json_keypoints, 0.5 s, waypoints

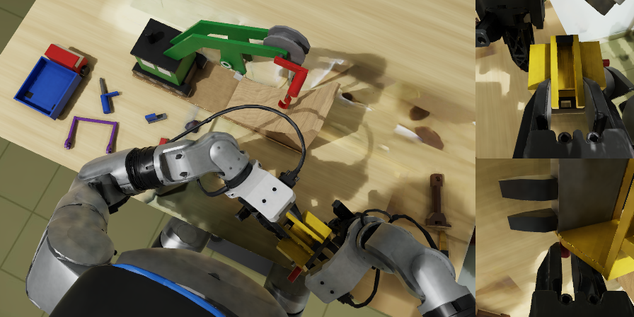R 197 -147 62, 10 23 -97, 28 93 25, 10. L 162 -72 111, -24 -86 -45, -96 27 1, 28. Camera 107 -5 712, 19 9 -98, 43 -90 0
{"right": {"points": [185.0, -175.6, 177.7, 192.8, -161.2, 57.9, 201.0, -133.6, 65.4]}, "left": {"points": [191.1, 30.5, 164.7, 138.9, -66.0, 110.7, 185.0, -78.9, 110.4]}}

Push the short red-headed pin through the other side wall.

{"right": {"points": [192.0, -196.7, 207.6, 198.4, -191.0, 85.8, 209.2, -148.9, 96.6]}, "left": {"points": [191.4, 30.5, 165.3, 144.4, -67.7, 111.6, 180.3, -77.8, 111.5]}}
